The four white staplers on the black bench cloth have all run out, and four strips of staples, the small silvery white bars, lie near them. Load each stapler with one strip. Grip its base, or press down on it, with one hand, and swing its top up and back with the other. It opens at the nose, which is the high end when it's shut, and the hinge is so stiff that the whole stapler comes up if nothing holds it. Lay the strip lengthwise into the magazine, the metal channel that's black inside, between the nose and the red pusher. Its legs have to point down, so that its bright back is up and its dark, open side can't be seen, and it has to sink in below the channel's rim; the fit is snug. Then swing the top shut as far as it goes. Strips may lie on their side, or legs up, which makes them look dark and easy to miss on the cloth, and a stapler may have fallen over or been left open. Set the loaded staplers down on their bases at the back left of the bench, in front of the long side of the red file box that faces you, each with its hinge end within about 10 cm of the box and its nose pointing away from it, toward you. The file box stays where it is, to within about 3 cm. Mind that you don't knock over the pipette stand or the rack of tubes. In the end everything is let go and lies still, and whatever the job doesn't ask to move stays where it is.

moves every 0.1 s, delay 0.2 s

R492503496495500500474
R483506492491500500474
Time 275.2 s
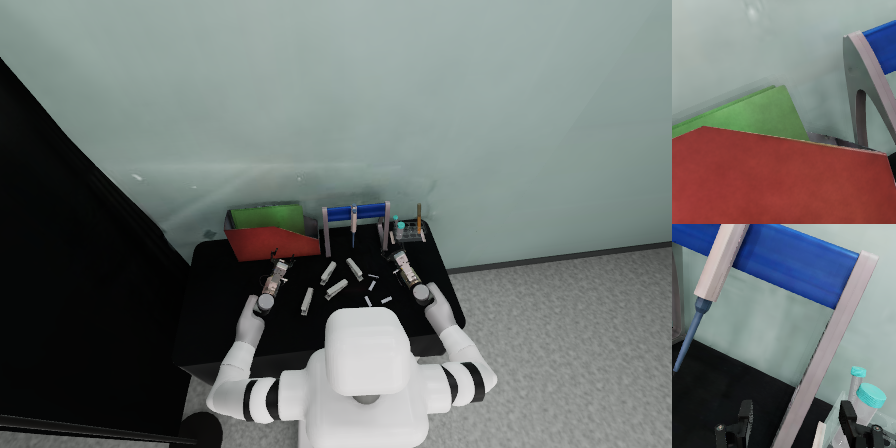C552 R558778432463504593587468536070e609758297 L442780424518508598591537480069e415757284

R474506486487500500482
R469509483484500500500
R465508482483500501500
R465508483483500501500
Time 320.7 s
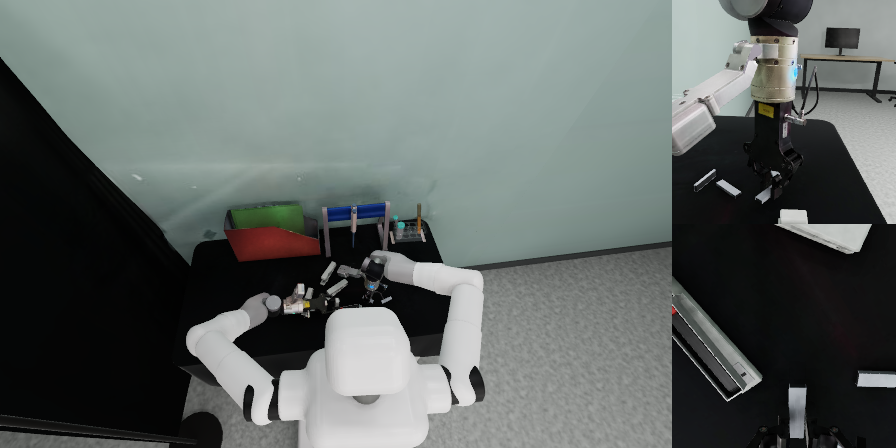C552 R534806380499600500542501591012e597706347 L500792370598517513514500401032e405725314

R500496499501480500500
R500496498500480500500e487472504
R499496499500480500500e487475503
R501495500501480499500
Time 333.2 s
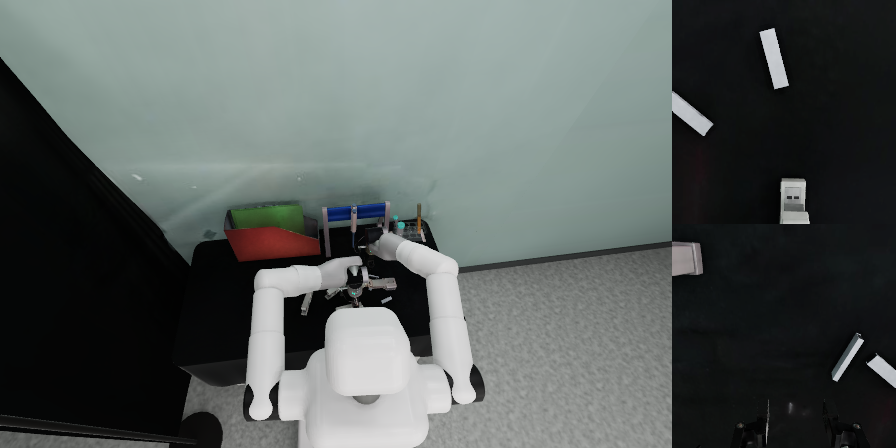C552 R535799421495599512513512402044e575696352 L517805372499600500514500401020e453702344

L498503499
L498503499
L498503499
L498503499
L498503499
L498503499
L498492499500502500490
L497480499500505500490
L492469503501509500490
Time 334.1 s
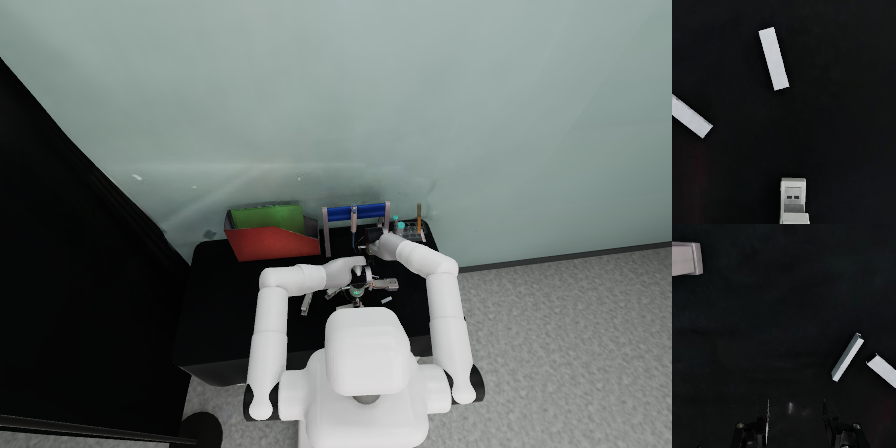C552 R535799421495599512513512402044e575696352 L517805372498600499513499401020e456698344

L486465507501511500490
L484467508501511501490
R495500497500497500500 L476475510501511501490
R490500493501495500500 L469481510501512500490
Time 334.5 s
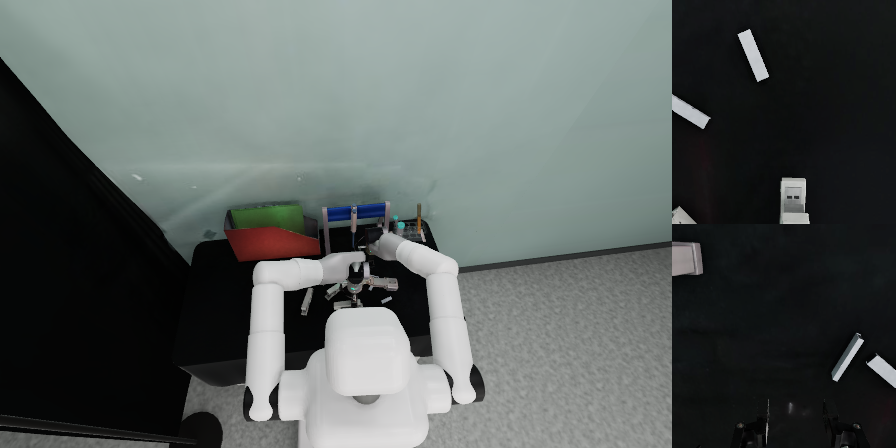C552 R535799421495599512513512402044e575696352 L513793372498600499498499400020e452688343

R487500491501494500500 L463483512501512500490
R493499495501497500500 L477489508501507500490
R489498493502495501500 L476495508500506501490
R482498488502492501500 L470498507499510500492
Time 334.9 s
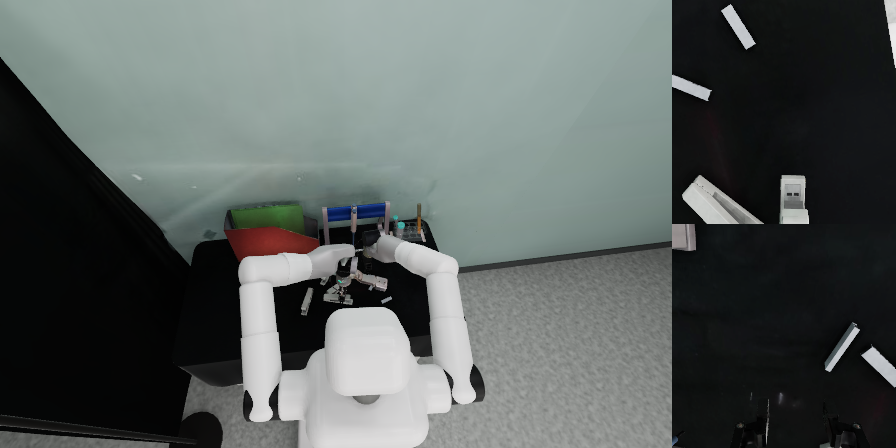C552 R531799418494599512520513403044e575695352 L503786376498600501483500402009e446679340

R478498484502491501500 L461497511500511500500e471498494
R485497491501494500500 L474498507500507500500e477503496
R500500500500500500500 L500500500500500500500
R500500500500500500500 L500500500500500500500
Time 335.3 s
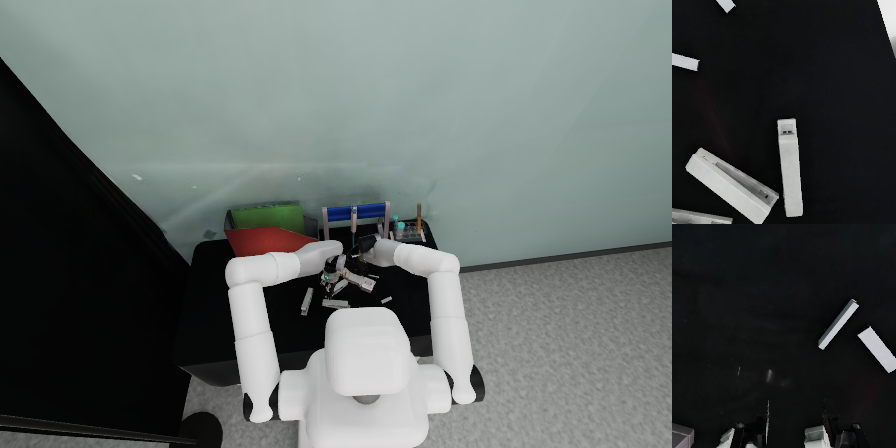C552 R525800412492599513529515406044e575693352 L491786378498600501469500405000e440677339

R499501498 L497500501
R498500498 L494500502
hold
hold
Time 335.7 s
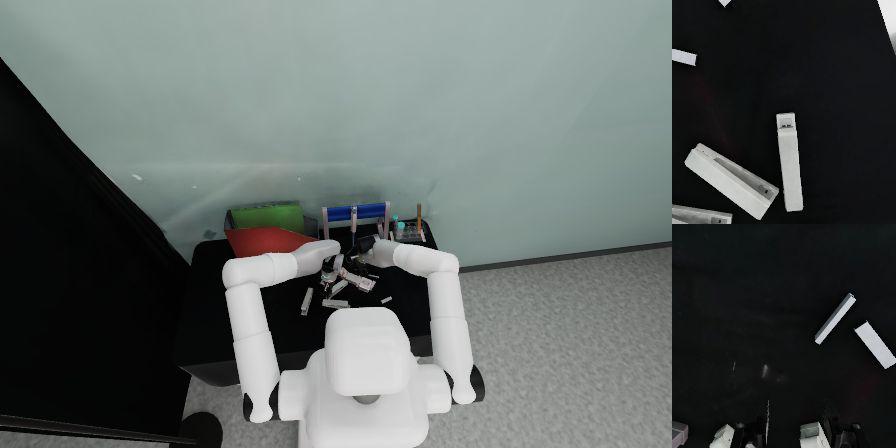C552 R525800412492599513529515406044e575693352 L491786378498600501469500405000e438677338

R498497501 L491500496500499500540
R497495501501500500500 L483500492500499500540
R486496493503494501500 L475499489500499500537
R474498483503489501500 L471499487500498500518
R475499481502489501500 L475499489500498500505e469505490
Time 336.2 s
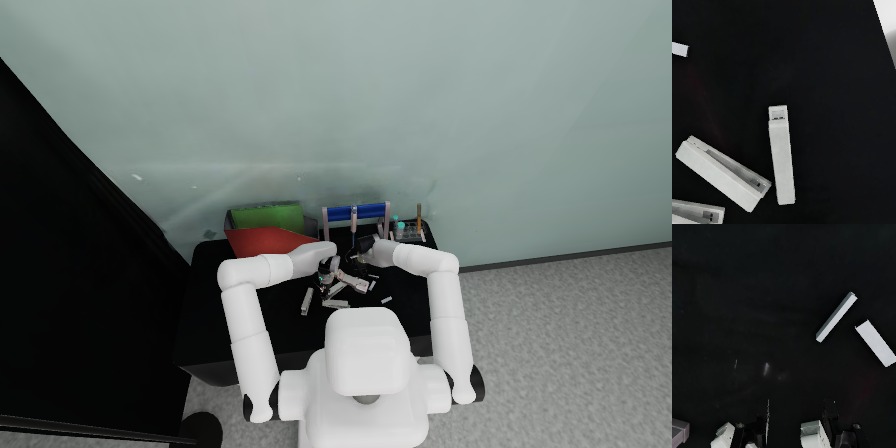C552 R523799412492598515532517407044e574692352 L486786376498600501469500405039e433677336

R474498483502489501500 L474499487e466508487
R473498481503488500500 L472501483499498498500
R473498481502489500500 L472501483499497499500
R476498483502490501500 L474499487
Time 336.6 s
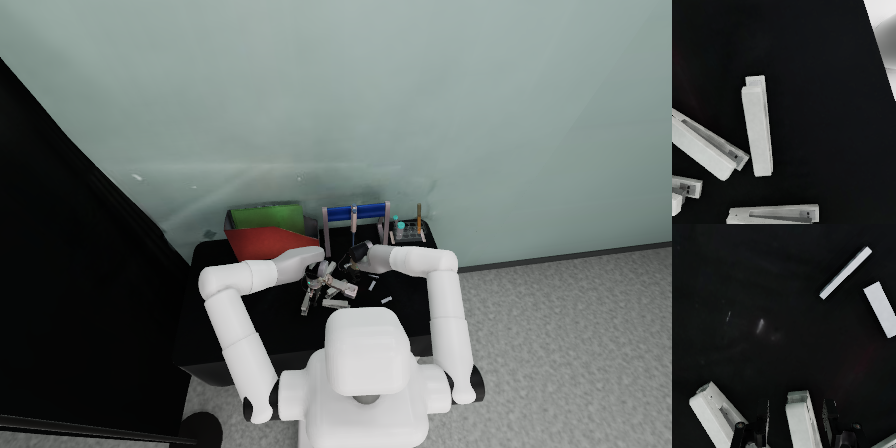C552 R513799404489598517547520414044e573690352 L475785370498600501471500404044e422677331

R479498487502492501500 L477499489e474506484
R482498487502493500500e489492499 L479499490500498499500e474509484
R485498490502494500500e489492499 L485501490499498498500
R492499494501495500500 L490500493
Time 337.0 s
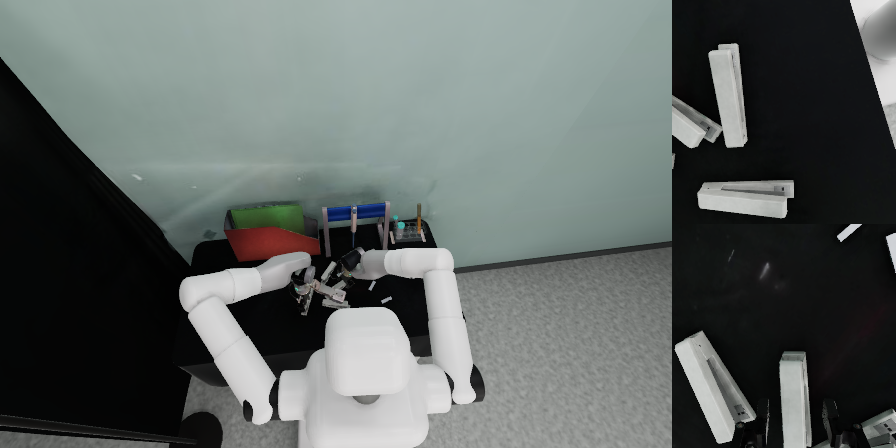C552 R505799397486597518557523421044e570688351 L465785365498600501473500404044e413678325

R494500496500497500500 L492500495
R494499496501497500500 L492500496e489508493
R494499496 L492500496e488510492
R494499496501498500500 L494501495500498499500
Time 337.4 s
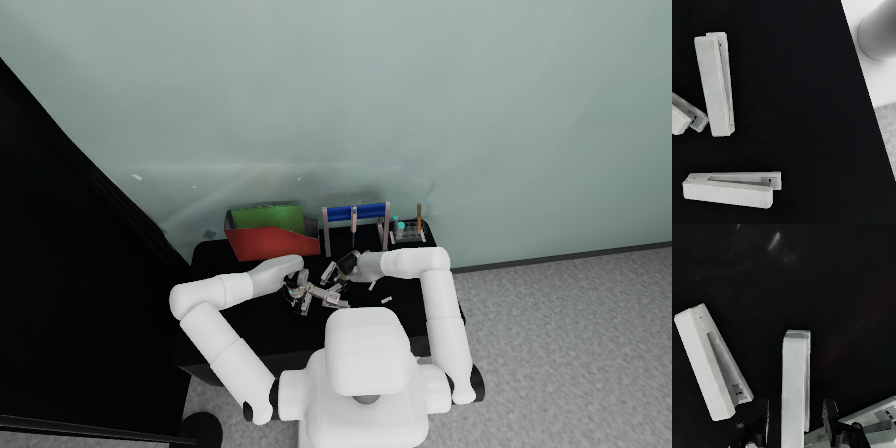C552 R502799395485597518561524424044e567686351 L462785363498600501473500404044e408679321

R494499497501498500500 L494501495
R493499496501497500500 L493500496
R494499497 L494500497
R496499498 L497500498e495506497
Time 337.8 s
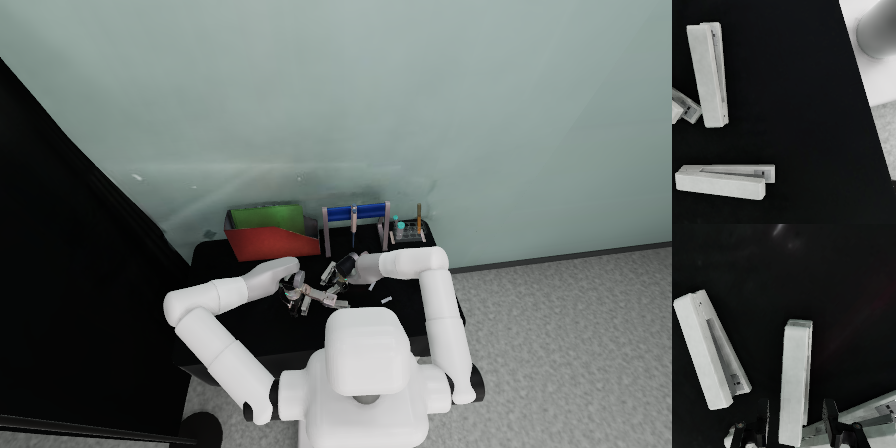C552 R500799393485597519564524427044e566686351 L459785361499600501475500403044e405682319

R498498500 Le497506499
R499498501
R499498501
hold
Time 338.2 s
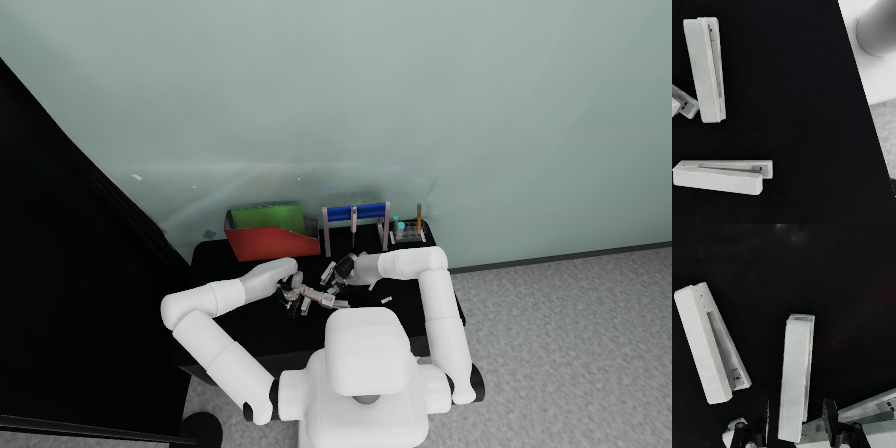C552 R500799393484597519564524427044e566686351 L458785361499600501475501403044e404682317

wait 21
R498510502
R496519504
R496517500
R498515500
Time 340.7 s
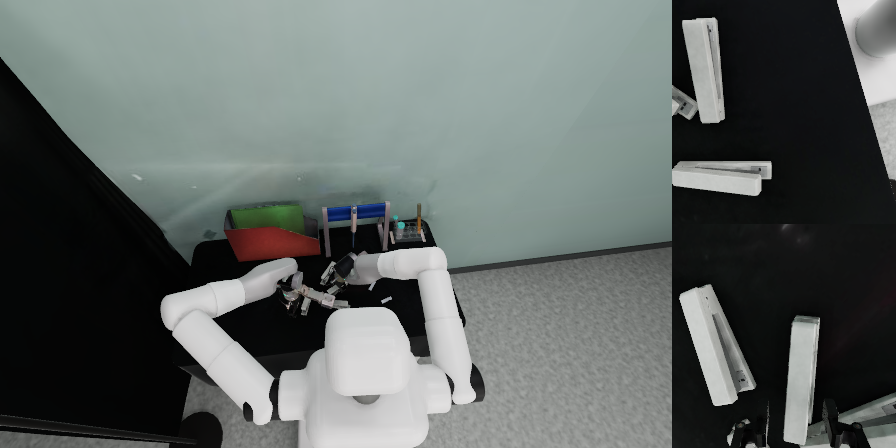C552 R499801394484597519564525427044e565688351 L458785361499600501475500403044e404683317

R498515502
R499514500
R499508499499500500460
R500503499500500500460
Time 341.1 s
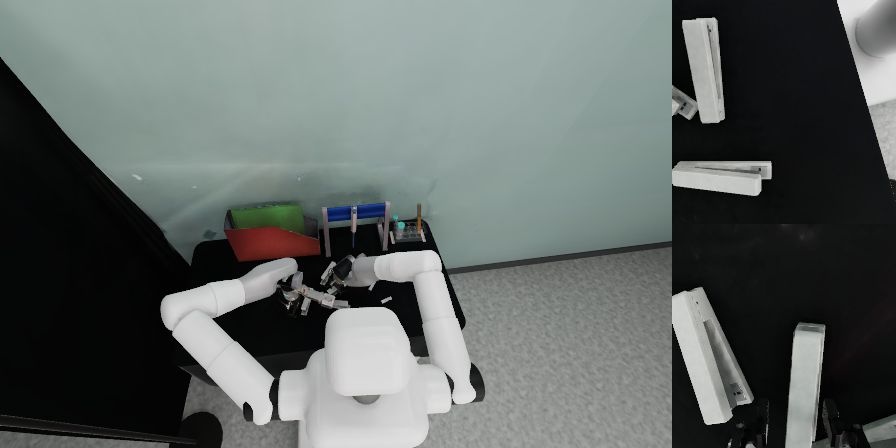C552 R498806395484597519564525427044e563692351 L458785361499600501475500403044e404683317

R500502499500500500468
R500502498500499500479
R500502498499499500479
R500502498499500500479
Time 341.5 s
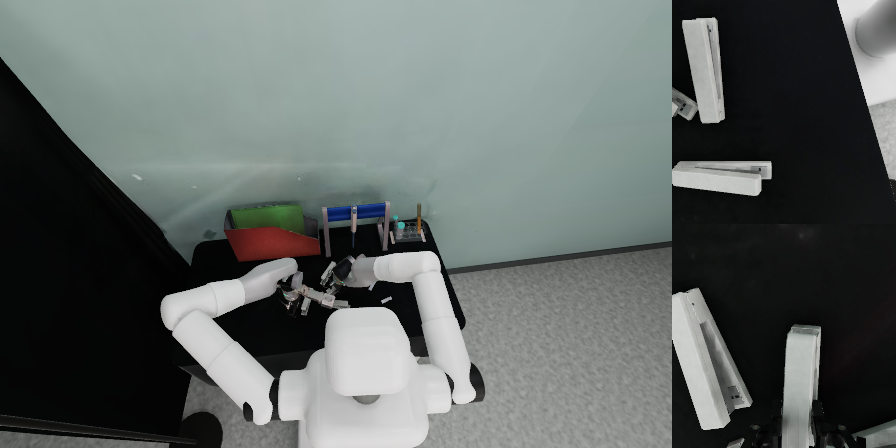C552 R498806395484597519564525427022e563692351 L458785361499600501475500403044e404683317

R501490499
R500479499
R499481502
R498490504
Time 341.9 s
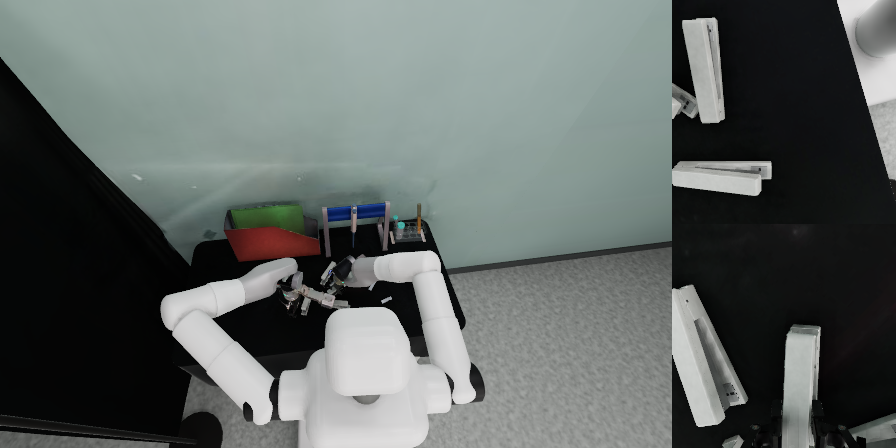C552 R498804393484597517564523427022e563691351 L458785361499600501475500403044e404683317

R500497502
R499497502
R499497502
R499498502
hold
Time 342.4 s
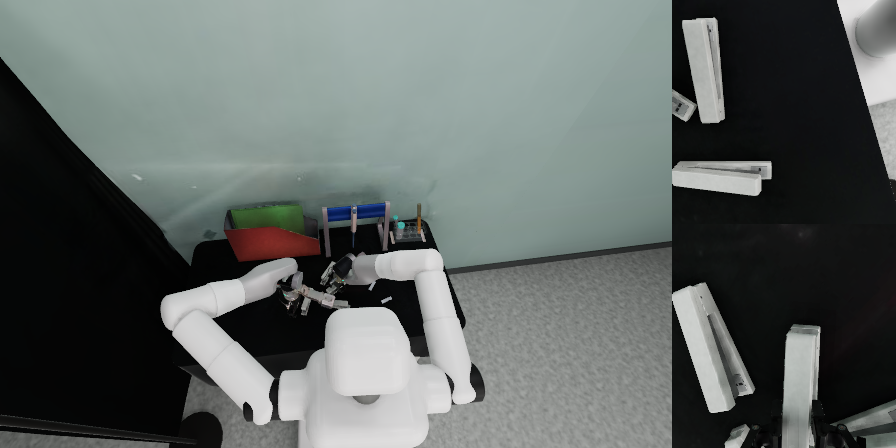C552 R498802394484597518564524427022e564689351 L458785361499600501475500403044e404683317

hold
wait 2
R500505500
R500509500
R500513499
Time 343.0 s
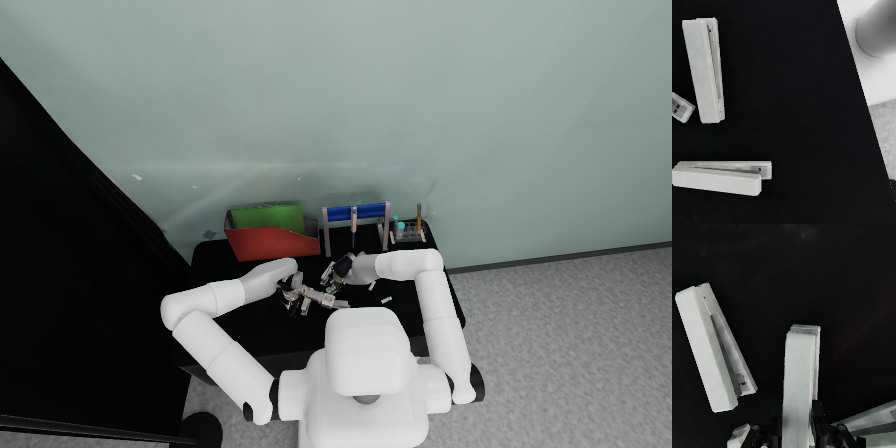C552 R498802395484597518563525427022e563690351 L458785361499600501475500403044e404683317

R500514498
R500509498
R500505498
R500502499500499499515
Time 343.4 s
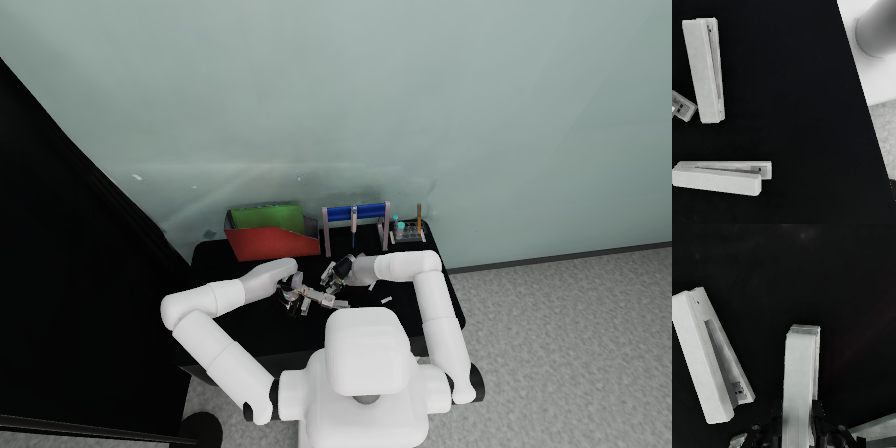C552 R498805395484597518563524426022e563692351 L458785361499600501475500403044e404683317

R500502498500499499515
R500502498500500500513
R501502499
R501502499
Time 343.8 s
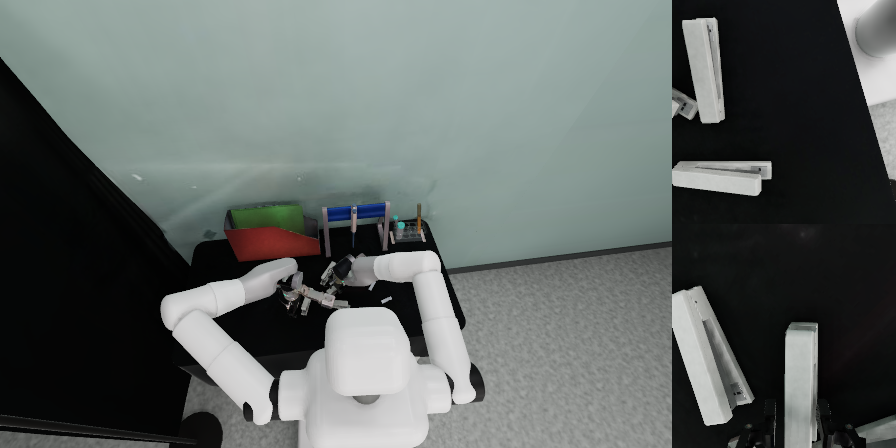C552 R497805395483597518564525427035e563692351 L458785361499600501475500403044e404683317

R502502499
hold
R501495499
R502489498
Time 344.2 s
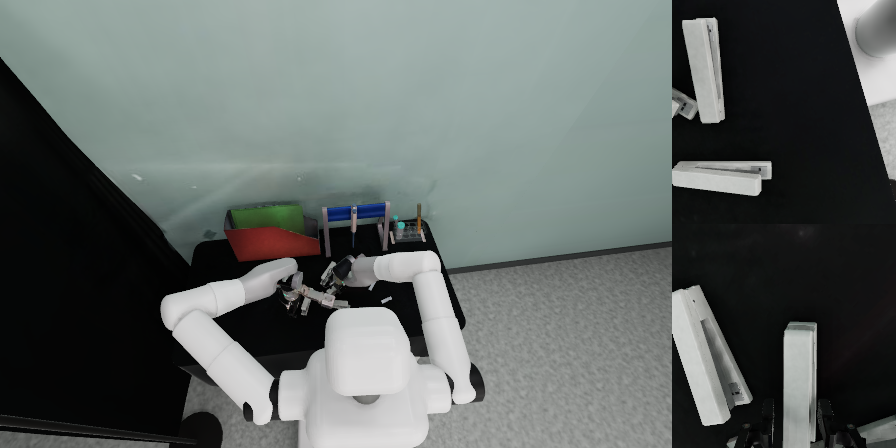C552 R498806395484597518564524427036e563691351 L458785361499600501475500403044e404683317

R502479498
R502473497
R500480499
R499491500
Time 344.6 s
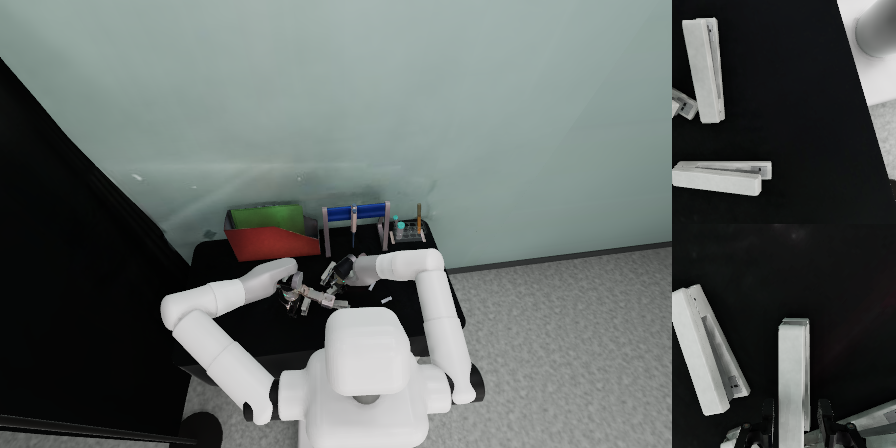C552 R499800393484597518563524427036e565688351 L458785361499600501475500403044e404683317

R499498500
hold
hold
hold
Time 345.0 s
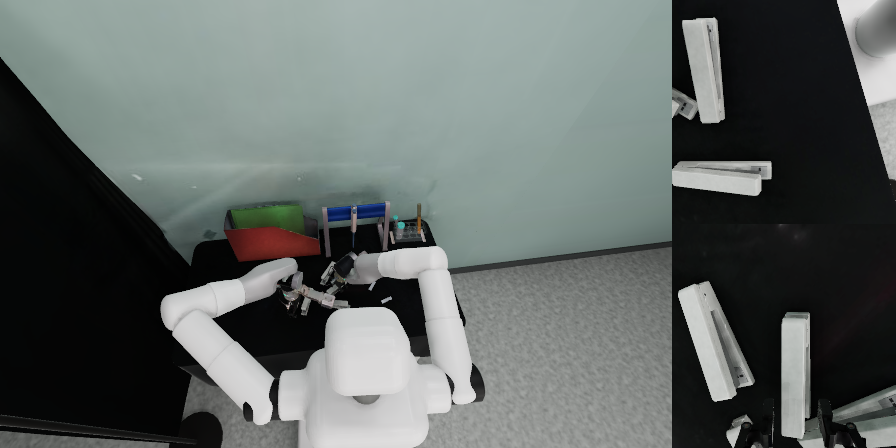C552 R499798393484597518564524427036e566686351 L458785361499600501475500403044e404683317

hold
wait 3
R503499501500507499527
R506498502499515499527
R507499502499518500518
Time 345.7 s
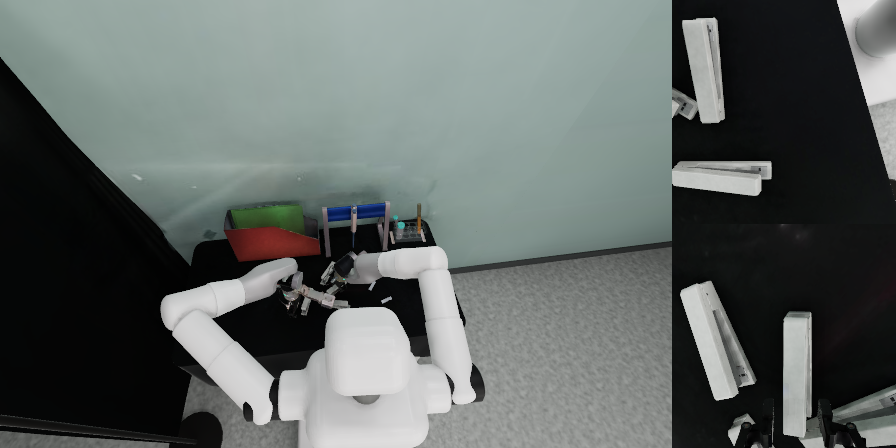C552 R500797393485597519560524424044e566686351 L458785361499600501475500403044e404683317

R507500502499519500500
R508502501499519499500
R506502501499519500500
R507502501498519500500
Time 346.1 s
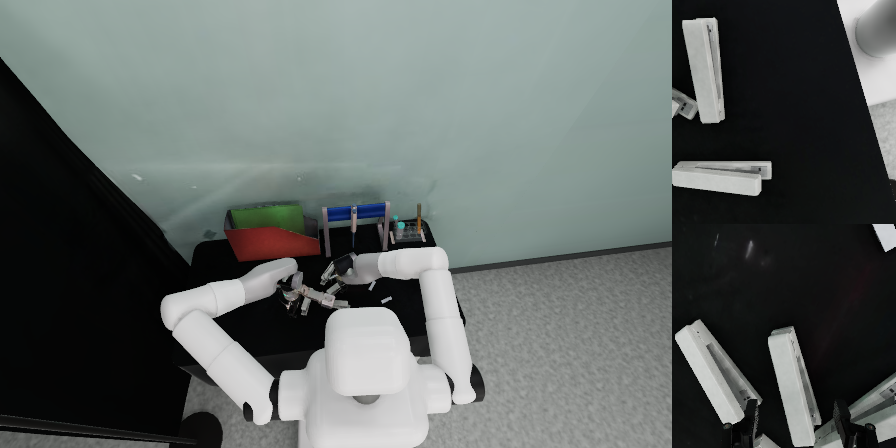C552 R503797395492597521537523410061e567687351 L458785361499600501475500403044e404683317

R507502501498518500500
R507502502499518500500e507517502
R507503501499519500500e507518502
R506503500498519501500 Le498505500
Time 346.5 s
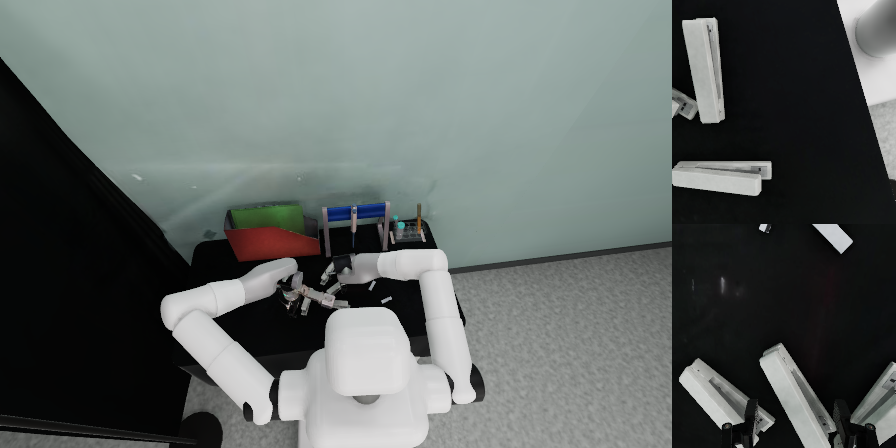C552 R506797396498598521512521403061e568691352 L458785361499600501475500403044e404683317

R506503501498519501500 Le498505500
R507502502499519501500
R507503501498519501500
R506503500498519501500e499509500
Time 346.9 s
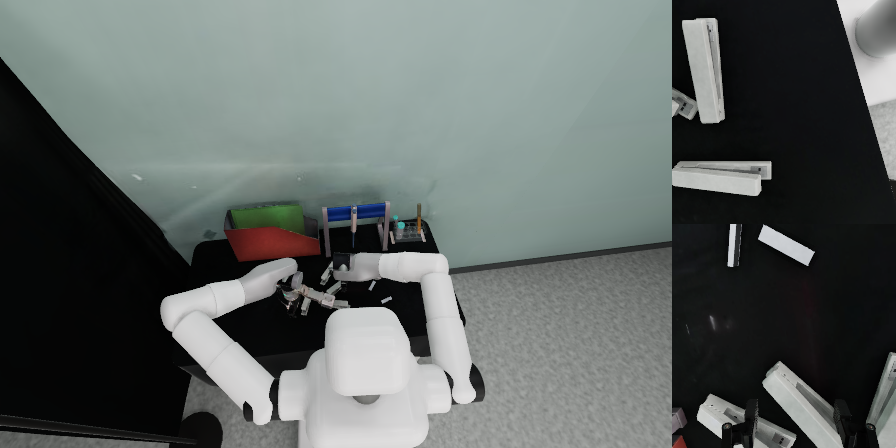C552 R509797397503598520484520403061e570697352 L458785361499600501475500403044e403684317

R507503501498519501500e497505500
R509502503499518499500
R508502503499519500500
R507502502499518500500
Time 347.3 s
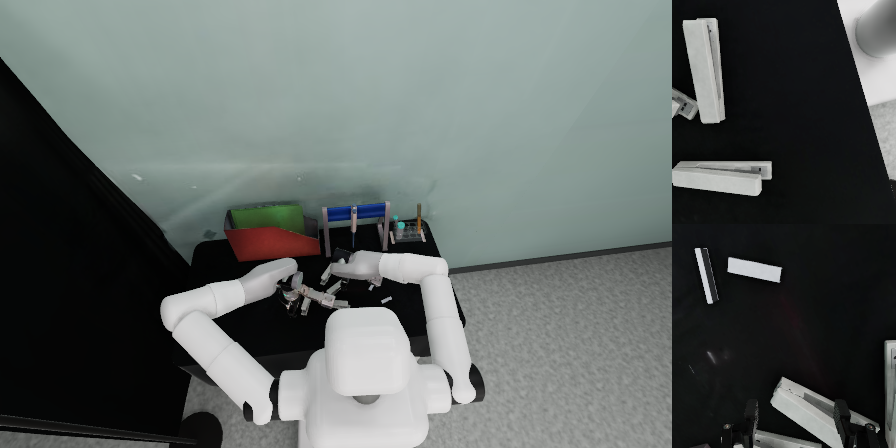C552 R513798398507599515457517411061e570700352 L458785361499600501475501403044e403684317

R508502502499518500500
R507502502499519500500
R506503502499519501500e492489500
R508503502500518501500e492486500
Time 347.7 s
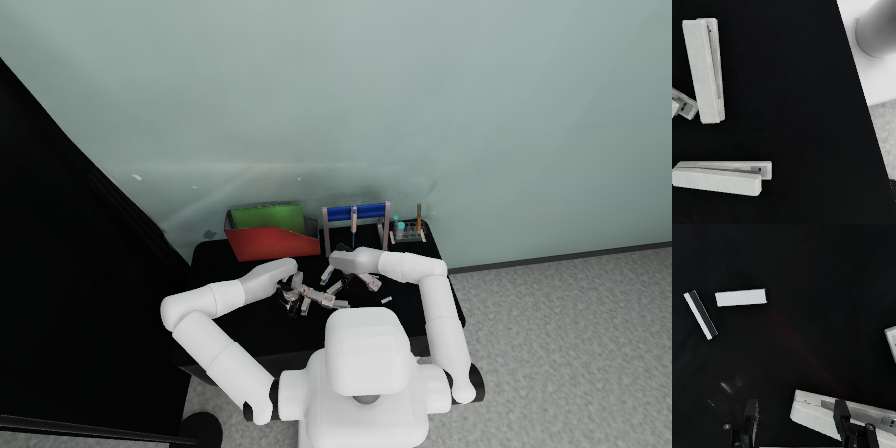C552 R516798399510599511434515426061e569701352 L458785361499600501475500403044e403684317

R513500506501518498500
R511500505500518499500
R509501505500518500500
R509502504500519500500
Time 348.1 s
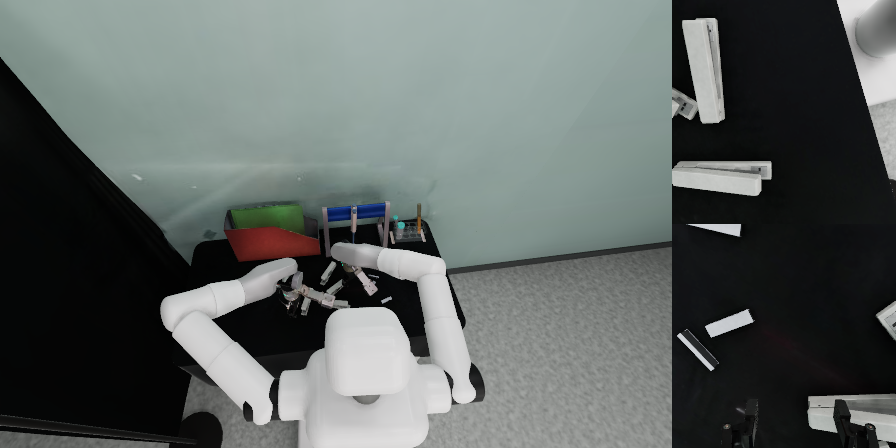C552 R518798400510599507416512447061e567698352 L458785361499600501475500403044e403684317

R510502503500519500500
R509502502500518500500
R510502502500518501500
R511503503500519501500
